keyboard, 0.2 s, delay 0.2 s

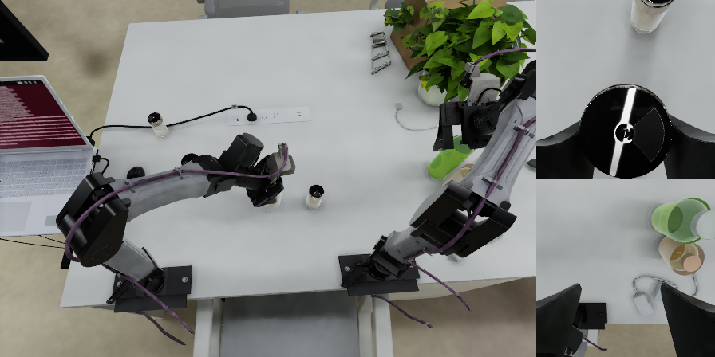R 438 599 405, -4 89 46, 100 1 6, 87. L -3 766 363, 69 71 16, 26 -4 -96, 56. Camera 853, -1 88 47, 100 2 0

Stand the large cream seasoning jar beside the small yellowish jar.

L> f8 s2 e1 x40
